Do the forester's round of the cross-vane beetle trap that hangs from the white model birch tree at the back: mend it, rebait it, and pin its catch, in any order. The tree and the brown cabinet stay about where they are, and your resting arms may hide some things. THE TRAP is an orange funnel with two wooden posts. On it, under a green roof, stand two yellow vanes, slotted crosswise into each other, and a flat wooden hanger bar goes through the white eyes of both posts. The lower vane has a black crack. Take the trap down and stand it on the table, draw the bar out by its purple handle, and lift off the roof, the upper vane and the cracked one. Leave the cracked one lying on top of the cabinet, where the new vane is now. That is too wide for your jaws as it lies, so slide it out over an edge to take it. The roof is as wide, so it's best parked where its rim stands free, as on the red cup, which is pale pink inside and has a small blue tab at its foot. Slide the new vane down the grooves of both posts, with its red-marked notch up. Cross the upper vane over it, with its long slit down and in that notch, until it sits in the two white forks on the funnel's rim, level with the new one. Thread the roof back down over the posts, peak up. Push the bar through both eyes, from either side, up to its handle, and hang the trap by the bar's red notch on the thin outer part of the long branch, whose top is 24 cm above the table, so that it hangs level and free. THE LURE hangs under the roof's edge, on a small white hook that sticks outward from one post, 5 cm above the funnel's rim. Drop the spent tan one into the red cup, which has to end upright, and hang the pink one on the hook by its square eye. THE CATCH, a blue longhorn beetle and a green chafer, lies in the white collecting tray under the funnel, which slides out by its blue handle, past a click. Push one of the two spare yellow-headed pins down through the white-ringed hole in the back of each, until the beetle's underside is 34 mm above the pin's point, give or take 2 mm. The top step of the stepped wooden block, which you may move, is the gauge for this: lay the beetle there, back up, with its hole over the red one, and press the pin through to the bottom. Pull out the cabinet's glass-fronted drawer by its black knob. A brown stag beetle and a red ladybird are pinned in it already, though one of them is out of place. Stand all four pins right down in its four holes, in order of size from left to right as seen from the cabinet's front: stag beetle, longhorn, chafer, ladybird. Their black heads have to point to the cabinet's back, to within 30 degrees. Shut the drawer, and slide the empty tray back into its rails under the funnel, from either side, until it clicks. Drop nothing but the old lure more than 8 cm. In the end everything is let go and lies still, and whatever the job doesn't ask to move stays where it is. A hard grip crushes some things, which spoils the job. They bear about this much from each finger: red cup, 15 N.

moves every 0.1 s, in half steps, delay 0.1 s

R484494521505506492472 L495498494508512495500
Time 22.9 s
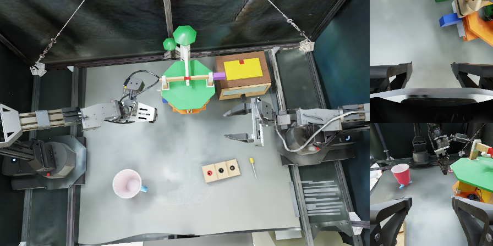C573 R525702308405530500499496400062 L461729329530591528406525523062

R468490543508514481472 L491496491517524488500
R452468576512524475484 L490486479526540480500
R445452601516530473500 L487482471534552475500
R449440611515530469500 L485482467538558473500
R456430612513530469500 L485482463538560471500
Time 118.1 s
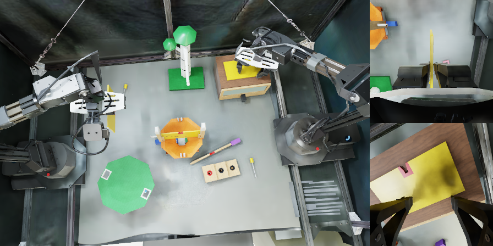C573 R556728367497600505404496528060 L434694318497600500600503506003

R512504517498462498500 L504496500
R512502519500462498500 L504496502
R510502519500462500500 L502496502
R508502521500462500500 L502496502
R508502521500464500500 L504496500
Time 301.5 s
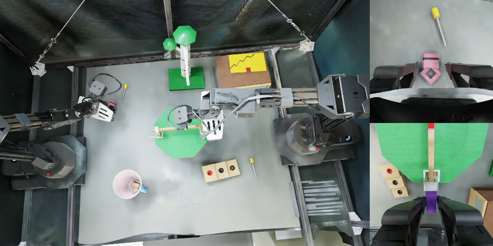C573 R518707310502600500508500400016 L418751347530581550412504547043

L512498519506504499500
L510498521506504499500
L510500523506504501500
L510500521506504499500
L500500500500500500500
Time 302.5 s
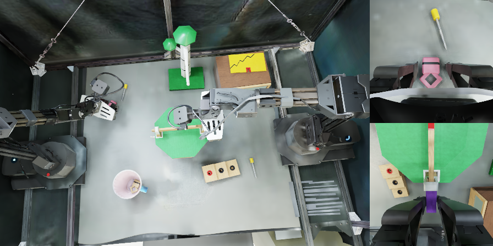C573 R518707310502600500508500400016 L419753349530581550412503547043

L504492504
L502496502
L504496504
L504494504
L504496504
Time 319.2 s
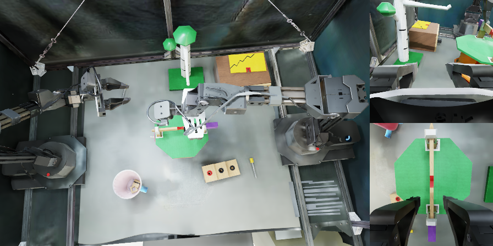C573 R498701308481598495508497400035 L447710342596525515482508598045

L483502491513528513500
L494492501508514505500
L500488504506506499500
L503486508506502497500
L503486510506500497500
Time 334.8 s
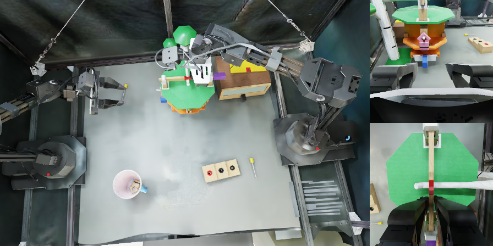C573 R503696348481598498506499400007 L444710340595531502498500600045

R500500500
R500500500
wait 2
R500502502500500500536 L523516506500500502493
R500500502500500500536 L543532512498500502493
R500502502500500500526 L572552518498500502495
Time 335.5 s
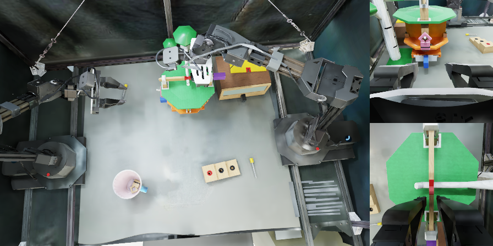C573 R503697348480598498506499400034 L447713342595531502498500600039

R500502502500500500507 L588564520
L588564520498498502500
L580560519
R504478502 L562550515498496502500
R508456503 L545542510
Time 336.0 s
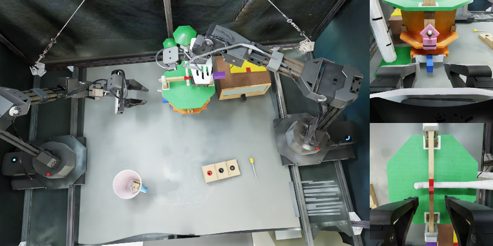C573 R504697348480598498506499400041 L463724345595532502498500600038

R517440511493494515500 L531534505
R524436522484490529500 L522534502
R557436537478490548500 L516534503
R584444541475490556500 L516534501500500502500
R603462531479494558500 L512520497
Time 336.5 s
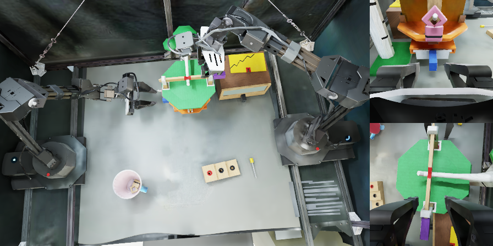C573 R510687351464592486515491402041 L469733347594533503496500600038

R610480519481496554500 L508506495
R600516501487498555500
R592546496489502559500
R555578491495512561500 L500502496
R525598492497518560500
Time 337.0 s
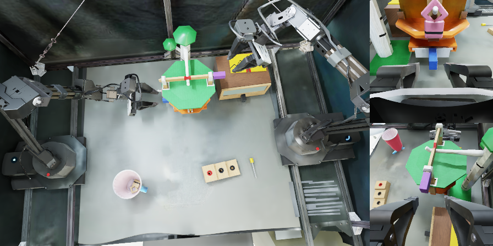C573 R533690355431568475525491404041 L470734347594533503496500600038

R491600485497522556500
R470594481497526554500
R460574481494526545500
R458556484493524537500
R463540487492516523500
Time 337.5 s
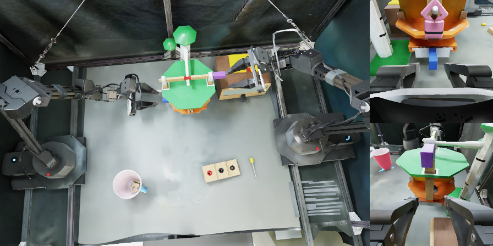C573 R529708351407535488513502401041 L470734347594533503496500600038

R467534493493512513500
R469528495493508507500
R471528492494504503500
R469526493494502501500
R469524495
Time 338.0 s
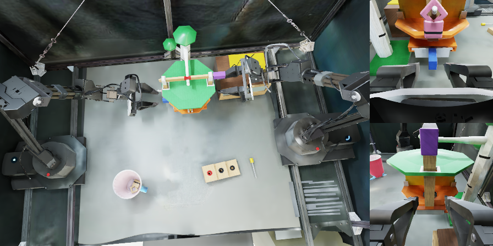C573 R522715350404527494507502400041 L470734347594533503497500600038

R480516498
R488506499
R494500503
R496500500
R494498501
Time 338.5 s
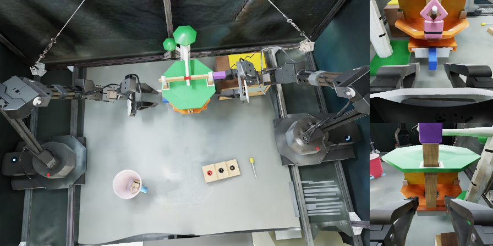C573 R519717349404528494506500400041 L470734347594533503497500600038

R496498500
R496498500
R496500500
R496498500
R496498500
R496498500
R496498500
R496498498
R496498502
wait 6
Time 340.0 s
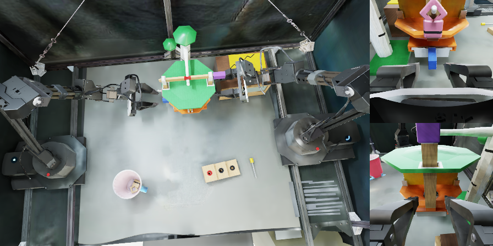C573 R519717349404527494506500400041 L470734347594533503497500600038

hold
R496496496 L504502500
R489494493500498498500 L508506499500500498500
R487494491498498496500 L512510499
R488494495497498494500 L514508501500498496500
R488494499 L516506505
R490498499502500496500 L516504505500500496500
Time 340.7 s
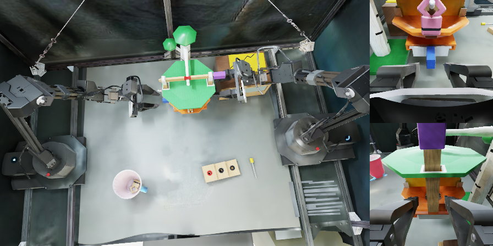C573 R516717348405529492508498400041 L471736346595532503496501600038

R490500499 L516504505499500494500
R488500501500502496500 L517502507499498494500
R490498503 L517500507
R490502501 L518502504502500496500
R488506503 L521500506
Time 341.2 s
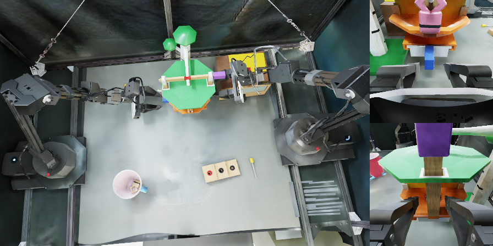C573 R514717348405531493507499400041 L474738345595530503496502600038

R490506503 L517500507501500494500
R494504501 L519498506
L521498506
L519498506
L519500506
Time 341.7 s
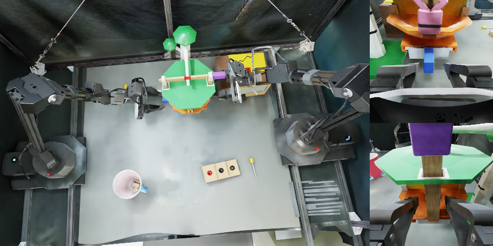C573 R513718348405531493507498400041 L476739345596528503496503600038

L519500508
L519500508
L513498507
L509496507
L505496510
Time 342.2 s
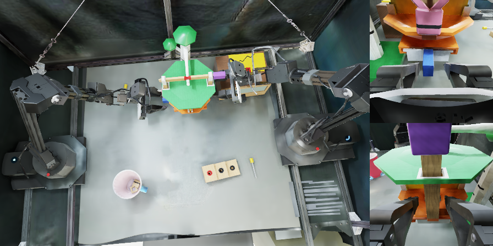C573 R513718348405532493507498400041 L478739345596528503496503600038

L507494507
L507496507
L505496508
L507494507
L507496507
L507496507
L507496507
L505494508
L505494508
L505496506
L504496504
L503496506
L503496506
L502498504
L503496506
L504496504
L503496506
L503496506
L503496506
L503496506
L502498504
L502498504
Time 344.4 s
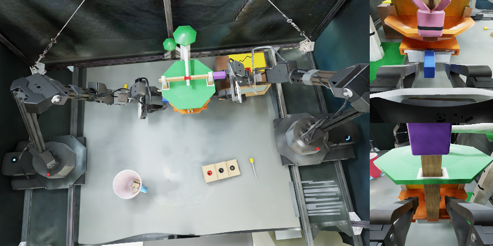C573 R513718348405532493507498400041 L479739346596528503496502600038

hold
hold
R500500500502500500460 L500498504500500498462
R500500500502500500460 L502498502500500500462
R500500502500500500473 L500500500500500500476
R500500500500500500480 L500498502500500498485
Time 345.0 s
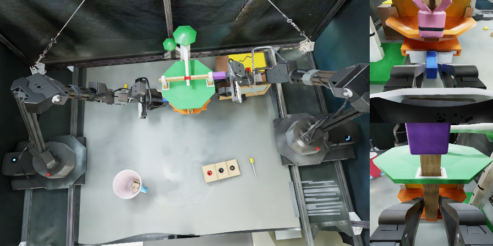C573 R513718348405532493507499400020 L479739346596528503496502600016

R500502500500500500480 L500498502500500498485
R500502502500500500480 L500498502500500500485
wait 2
R500504502 L478500500
R500502504 L460500499
L442500497
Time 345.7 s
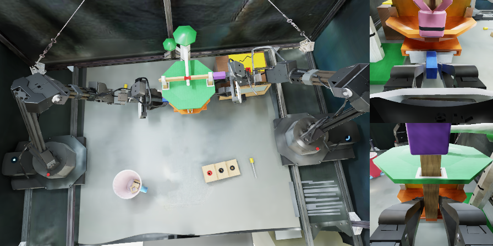C573 R513718348405532493507499400020 L478739346596527503497502600016

R502504502 L434502498
R502502502 L433500496
R502504502 L433500496
L433498496
R502504502 L433500496500500498490
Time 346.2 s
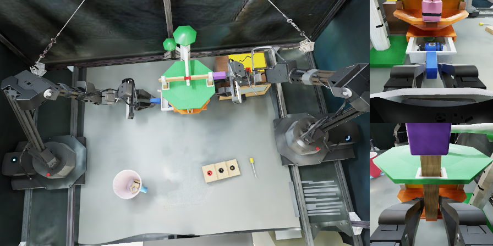C573 R513718348405532493507499400020 L465740346596528502497502600016

L433498496
L433498494
L453496496
L459498495
L459498495
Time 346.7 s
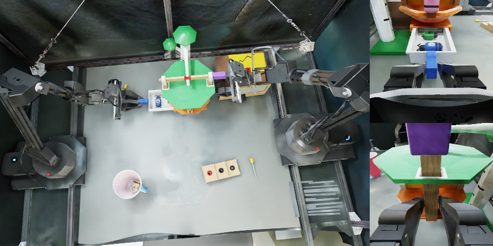C573 R513719348405531493507499400020 L454740345596527502498501600016

L457498496
L469498495
L475498494
L477498492
L475498494
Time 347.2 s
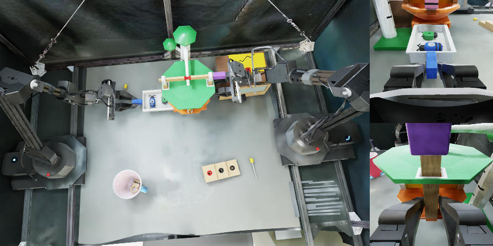C573 R513719348405531493507499400020 L448740345596527502498501600016

L475498494
L475498494
L477498494
L481498492
L487498491
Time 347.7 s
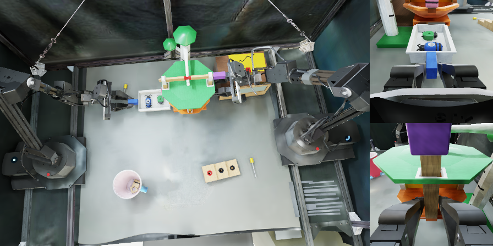C573 R513719348405531493507499400020 L444740345596527502498501600016

L491496493
L493498493
L494496495
L493498493
L494498495
L493498493
L493498493
L494498495
L494498495
L494498495
L494498495
L494498495
L494498495
L494498495
L495498492
L494498495
L494498495
L495498494
L495498492
L495498494
L494498495
L494498495
L494498495
L493498493
R500500500500500500516 L480482482500488500490
R500500500500500500516 L467466465500478502490
R498500500500500500513 L459462441498474502490
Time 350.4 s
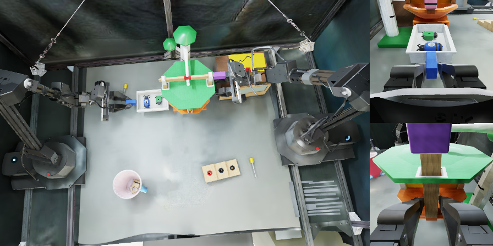C573 R513719349406532493507499400027 L443738343596527505495500600016

R496494496 L455464426496472502490
R495494494 L470476408496484502490
R495494494 L485488399496496502490
R518484496 L517500398496518502490
R540478497 L538506400494532501490
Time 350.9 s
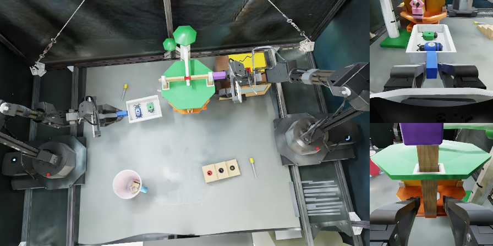C573 R514720349406533493507499400035 L438731326595528514486498599016

R550484476489500493500 L561508418494538501490
R548498450478500482500 L575508437496540500490
R543522420465502469500 L589506464496532500490
R544540404458504459500 L595506482496526500490
R543546398456508454500 L591518486498518502490
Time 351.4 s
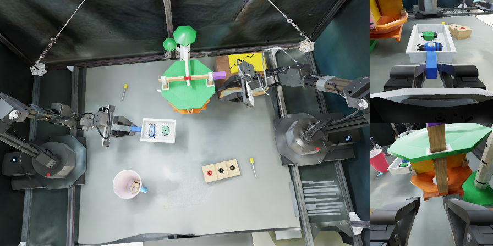C573 R526722341411545490500479402035 L453732314595528489511500599016

R542546402455512450500 L585532487498512504490
R537536416460516451500 L561540487498508504490
R534530429466516453500 L541542486498504504490
R531524437470516454500 L521540492
R529520439472518454500 L510536497
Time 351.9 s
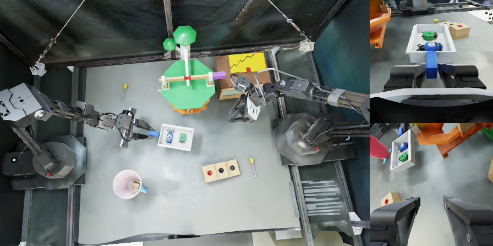C573 R536731323432571482470450419035 L467739311593531481520500598016

R529518441476520454500 L504534498
R527516441478522454500 L502534498
R531516439482524451500 L500522498
R534516435484526449500 L500510498
R538512430488530449500
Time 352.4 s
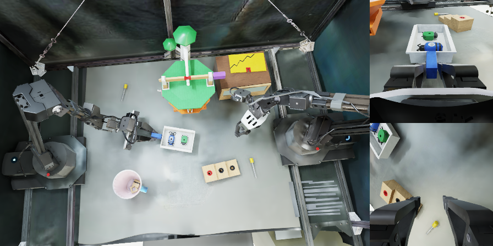C573 R546738309460589476431454444035 L468745311593531481519500598016

R542514426487532447500
R538510426492530449500
R534506431496530450500
R525504442501524460500
R520506452503518468500
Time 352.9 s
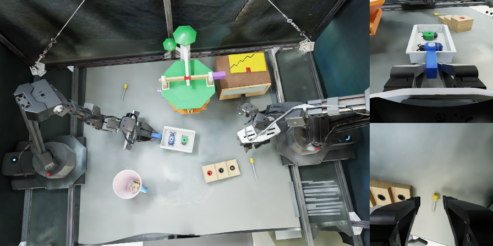C573 R557742293496597475404490475035 L468746310593531481520501598016

R509514465504510480500
R502520474503504490500
R496526482
R493530487
R495522490
